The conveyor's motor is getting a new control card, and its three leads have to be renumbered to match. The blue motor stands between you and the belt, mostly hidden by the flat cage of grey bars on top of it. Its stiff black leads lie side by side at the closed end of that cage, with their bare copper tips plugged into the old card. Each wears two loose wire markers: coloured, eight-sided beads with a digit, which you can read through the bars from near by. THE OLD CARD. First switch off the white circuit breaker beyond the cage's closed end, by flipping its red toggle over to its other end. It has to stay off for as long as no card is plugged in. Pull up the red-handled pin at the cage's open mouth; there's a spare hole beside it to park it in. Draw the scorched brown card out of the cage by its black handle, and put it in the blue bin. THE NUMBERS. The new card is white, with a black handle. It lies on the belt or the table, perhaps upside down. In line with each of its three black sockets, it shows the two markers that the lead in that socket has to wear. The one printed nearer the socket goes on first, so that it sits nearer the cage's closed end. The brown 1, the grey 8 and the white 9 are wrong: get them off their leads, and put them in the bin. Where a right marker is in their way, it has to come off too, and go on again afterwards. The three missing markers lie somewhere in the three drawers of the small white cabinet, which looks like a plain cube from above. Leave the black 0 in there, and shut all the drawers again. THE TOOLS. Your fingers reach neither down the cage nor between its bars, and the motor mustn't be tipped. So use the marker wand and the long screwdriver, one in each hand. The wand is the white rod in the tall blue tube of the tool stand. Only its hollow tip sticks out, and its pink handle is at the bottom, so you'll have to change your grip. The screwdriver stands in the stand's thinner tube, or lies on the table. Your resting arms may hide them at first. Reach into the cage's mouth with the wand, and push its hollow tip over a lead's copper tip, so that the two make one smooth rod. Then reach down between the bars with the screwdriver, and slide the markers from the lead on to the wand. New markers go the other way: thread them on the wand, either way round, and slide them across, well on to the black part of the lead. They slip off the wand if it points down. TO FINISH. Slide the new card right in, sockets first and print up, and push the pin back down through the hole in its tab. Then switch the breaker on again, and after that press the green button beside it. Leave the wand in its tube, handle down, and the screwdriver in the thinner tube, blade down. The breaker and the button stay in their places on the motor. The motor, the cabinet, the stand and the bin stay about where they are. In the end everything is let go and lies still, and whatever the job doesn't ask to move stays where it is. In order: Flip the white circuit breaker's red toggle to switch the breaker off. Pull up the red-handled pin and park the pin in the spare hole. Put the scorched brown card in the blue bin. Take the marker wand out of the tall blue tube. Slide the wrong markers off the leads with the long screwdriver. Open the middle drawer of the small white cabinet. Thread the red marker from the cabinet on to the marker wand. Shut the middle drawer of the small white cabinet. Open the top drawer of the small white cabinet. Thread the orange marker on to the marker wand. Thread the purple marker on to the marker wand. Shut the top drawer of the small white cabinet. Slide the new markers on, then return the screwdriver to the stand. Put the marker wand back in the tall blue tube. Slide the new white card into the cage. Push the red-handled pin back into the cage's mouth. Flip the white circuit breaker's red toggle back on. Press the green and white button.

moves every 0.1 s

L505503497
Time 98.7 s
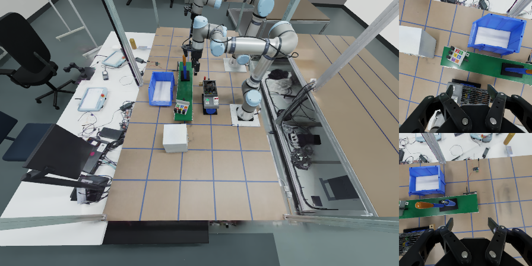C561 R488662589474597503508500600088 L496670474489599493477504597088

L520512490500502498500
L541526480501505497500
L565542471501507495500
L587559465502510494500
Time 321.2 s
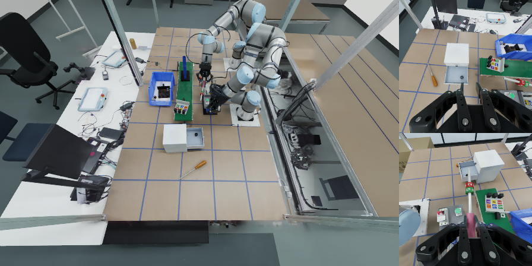C561 R516693464493586450401500515020 L520674389450587498492497600034

L501500496496503504500
L501500497497502503500
L501500498
hold
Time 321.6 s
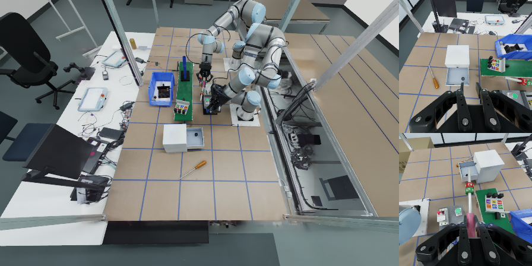C561 R516693464493586450401500515020 L520674388448585497494500600034

hold
L500506495
L499523485
L498548472
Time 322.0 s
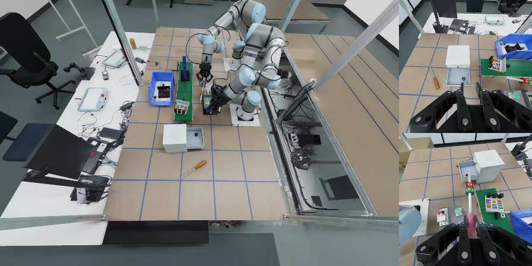C561 R516693464493586450401500515020 L520675388447585497494500600034

L500578461
L503603456
L508620459
L508597471
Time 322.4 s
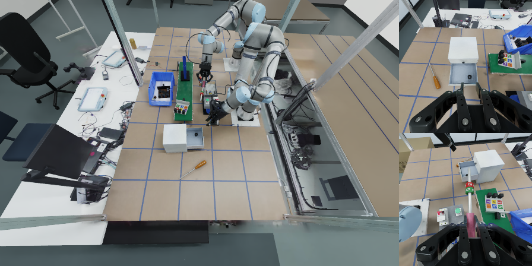C561 R516693464493586450401500515020 L520697377447585496494501600034

L512597480
L515591489
L516585495
L514569500
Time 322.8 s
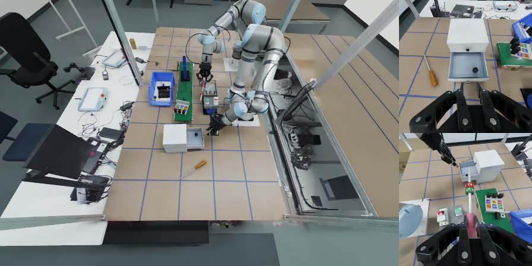C561 R516693464493586450401500515020 L524719373447585496494501600034

L510548502
L506529502
L503515502
L501508501
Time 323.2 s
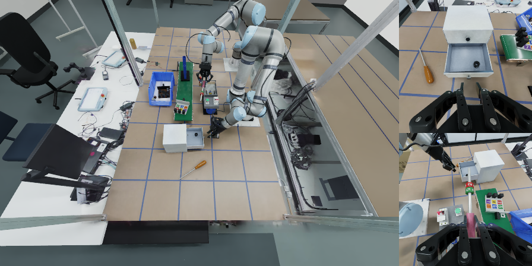C561 R516693464493586450401500515021 L526728373447585496494501600034

L500504501
L500502500
hold
hold
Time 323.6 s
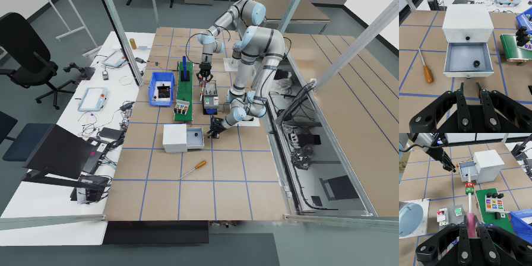C561 R516693464493586450401500515021 L526729374447585497494500600034

hold
L497505500
L494509500
L491514499
L489517499
L488519500
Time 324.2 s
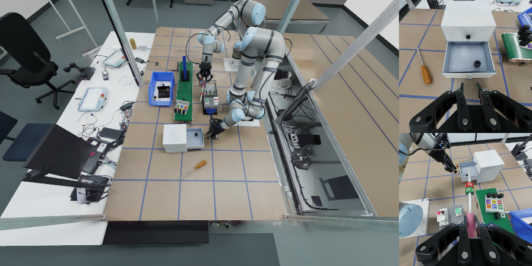C561 R516693464493586450401500515021 L524732373448585497494500600034

L488519500
L487517500
L486514500
L484510499500500501500
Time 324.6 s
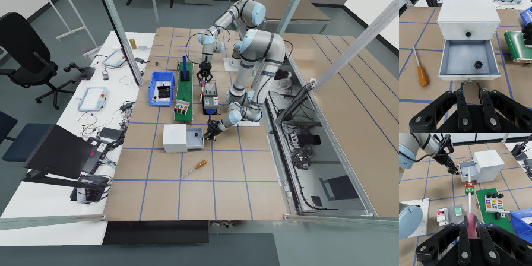C561 R516693464493586450401500515021 L521736373448585497494500600034

L482506499
L480503498500500503500
L478502498500500503500
L477500498499500503500
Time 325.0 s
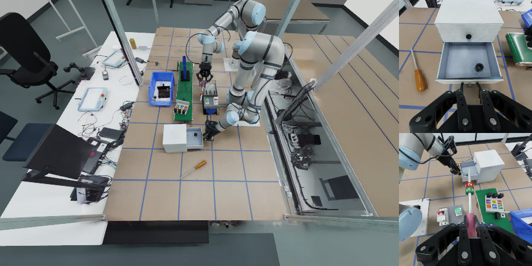C561 R516693464493586450401500515021 L516737373446584497494500600034

L477500498499500504500
L477499498499500504500
L477499498499500504500
L477499498500500503500
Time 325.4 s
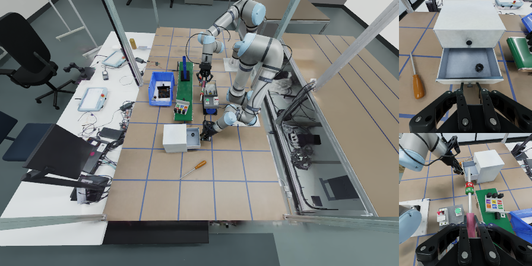C561 R516693464493586450401500515021 L511738373444583496494500600034

L477499499500500503500
L482499499
L483499499
L484499499500500503500
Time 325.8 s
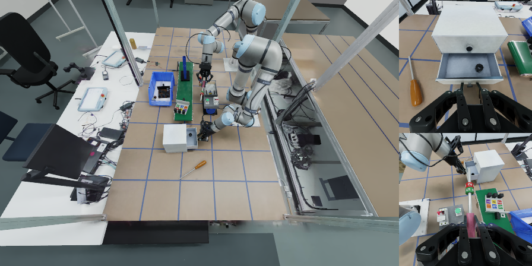C561 R516693464493586450401500515021 L506738372442582497494500600034

L486499499
L486499499
L487499499
L487499499499500502500
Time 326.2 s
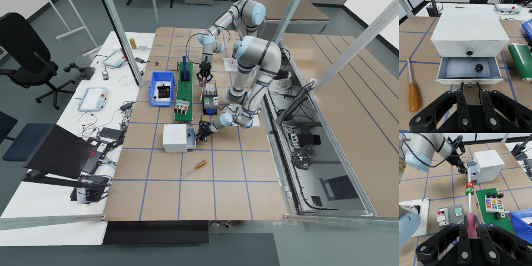C561 R516693464493586450401500515021 L503738372441581497494499600034

L488499499
L489499499
L490499499499500502500
L491499499
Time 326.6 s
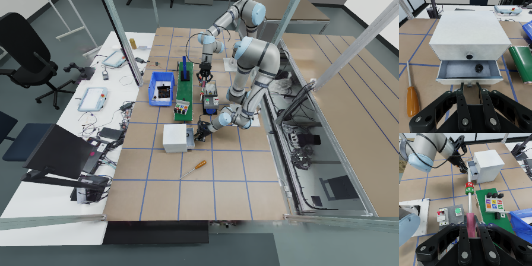C561 R516693464493586450401500515021 L500738372440580496493500600034

L492499499
L492499499
L493499499
L494499499500500501500
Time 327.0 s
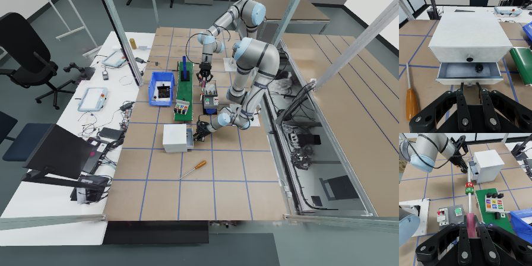C561 R516693464493586450401500515021 L499737372440580496493500600034

L495499500
L495499500
L495499500
L495499500500501501500
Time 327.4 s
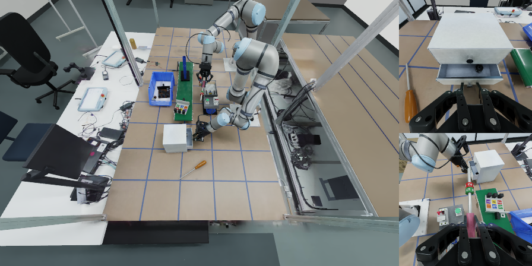C561 R516693464493586450401500515021 L497738372439579496493500600034

L495499499
L495499499
L495499499
L495499500500500502500
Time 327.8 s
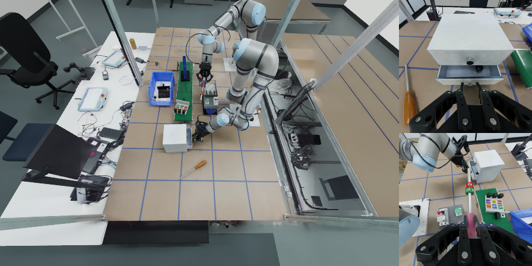C561 R516693464493586450401500515021 L496738372439579496494500600034

L495499500
L495499500
L496499500
L497499500
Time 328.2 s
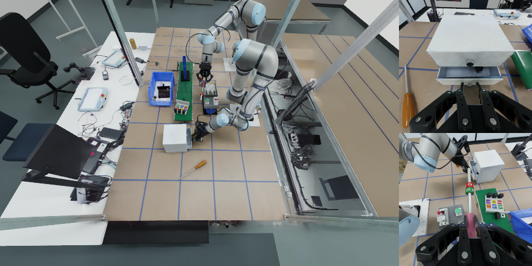C561 R516693464493586450401500515021 L495738372438578496494499600034

L498499500
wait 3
L495499499
L489500499499500501500
L485500499499500502500
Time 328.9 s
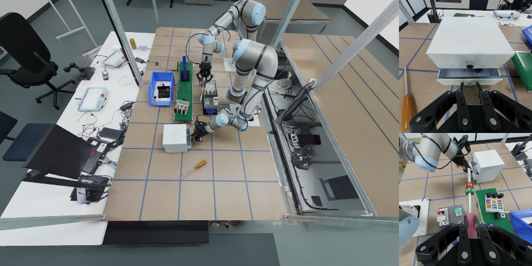C561 R516693464493586450401500515021 L494737372437578496494500600034

L482500498
L482500499
L483500499
L484501499
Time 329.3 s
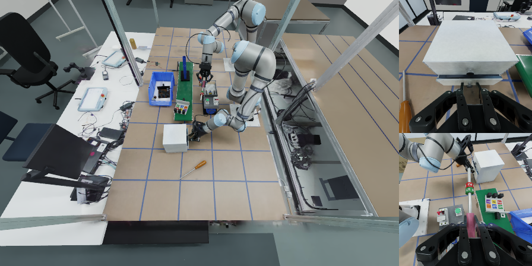C561 R516693464493586450401500515021 L489737371436577496494500600034

L485501499
L489501499
L493501499
L503493500
